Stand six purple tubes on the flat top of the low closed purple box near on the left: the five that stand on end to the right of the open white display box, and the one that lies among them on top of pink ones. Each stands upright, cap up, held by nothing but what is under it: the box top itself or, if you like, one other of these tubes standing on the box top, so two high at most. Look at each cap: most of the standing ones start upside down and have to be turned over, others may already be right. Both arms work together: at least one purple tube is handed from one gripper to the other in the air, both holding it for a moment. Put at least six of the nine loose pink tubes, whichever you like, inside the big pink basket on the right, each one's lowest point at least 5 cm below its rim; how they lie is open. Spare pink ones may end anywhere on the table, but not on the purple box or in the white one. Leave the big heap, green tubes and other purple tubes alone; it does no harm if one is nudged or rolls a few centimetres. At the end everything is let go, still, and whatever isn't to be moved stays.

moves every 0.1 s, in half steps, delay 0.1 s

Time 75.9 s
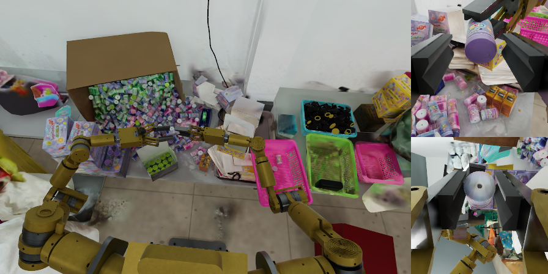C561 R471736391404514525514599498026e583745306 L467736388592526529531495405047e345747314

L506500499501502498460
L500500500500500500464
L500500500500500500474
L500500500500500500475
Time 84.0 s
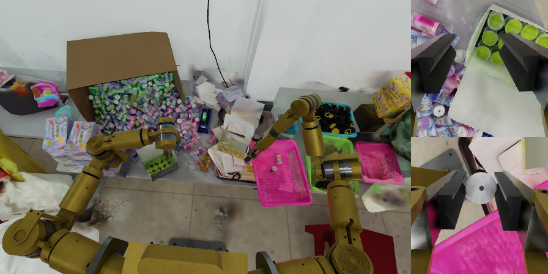C561 R564752361469595494551522583026e623704325 L471774380501598518434514426042e408694345

R640524472502508494490 L596588526504544488500
R639530473505508493490e625512441 L595588528504542488500
R638546475510508490490e628514426 L571586521502534490500
R639560480514510488490 L548582512501528491500
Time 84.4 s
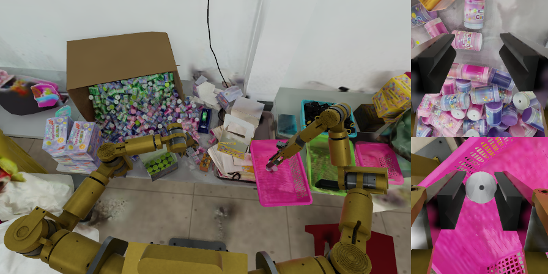C561 R591757356473596500555516582026e646708314 L491791387516597519417523450042e413703342

R615582486515510489490 L520564502501516496500
R596598489515508489490 L501546498
R562594488510506490490 L500524497
R537582489506506492490 L500508497
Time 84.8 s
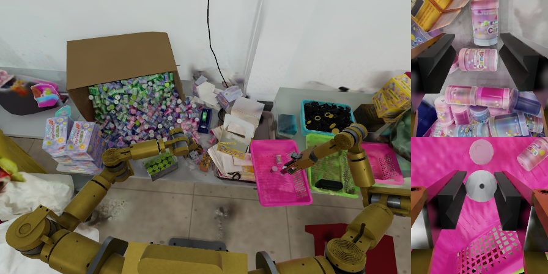C561 R609774355480597512560502580026e664713299 L493801388519596518414525456042e415709340

R515560493503502495490
R509544491
R502522497501500498514
R501506498500500500513
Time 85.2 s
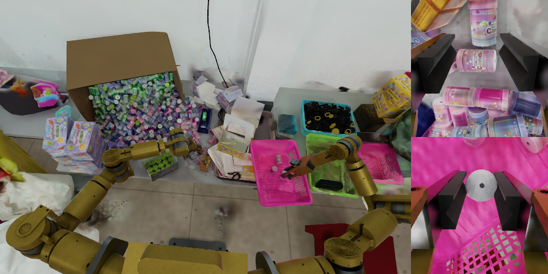C561 R610783354481597515561500580026e668715293 L493801387519596518414525456042e415709340

R501500498500500500511
hold
hold
hold
